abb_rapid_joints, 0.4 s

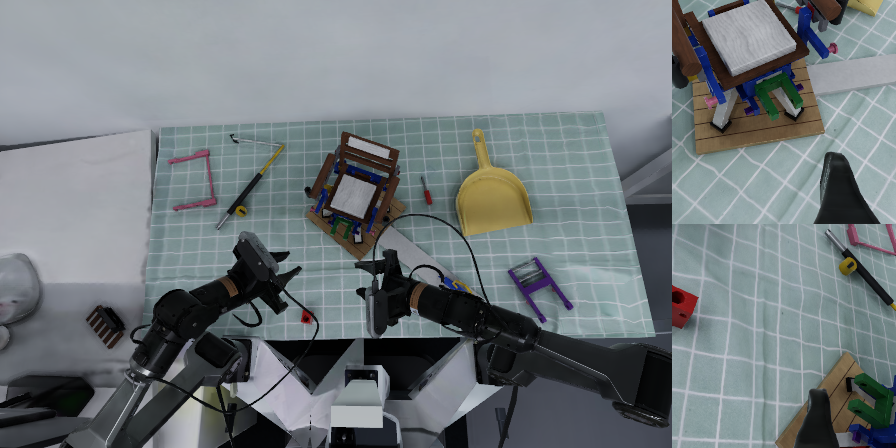R joints 66 59 -40 -9 20 -34, 145 -9 239, 36 72 -60, 84 3 54, 50. L joints -31 42 -44 -21 49 27, 165 130 284, 48 -61 -64, -79 -62 -1, 32. Camera 0 -11 1062, 30 6 -95, 1 -100 -6
T_ROB_R: MoveAbsJ [65.6,59.3,-39.7,-8.9,19.5,-33.7], vmax, fine, tool0;
T_ROB_R: g_MoveTo 50.0;
T_ROB_L: MoveAbsJ [-30.7,42.4,-44.4,-21.4,49.4,27.2], vmax, fine, tool0;
T_ROB_L: g_MoveTo 31.5;

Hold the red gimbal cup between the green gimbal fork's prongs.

T_ROB_R: MoveAbsJ [68.3,71.9,-32.4,-0.6,-5.7,-24.0], vmax, fine, tool0;
T_ROB_R: g_MoveTo 50.6;
T_ROB_L: MoveAbsJ [-30.7,42.4,-44.4,-21.5,49.3,27.3], vmax, fine, tool0;
T_ROB_L: g_MoveTo 32.1;
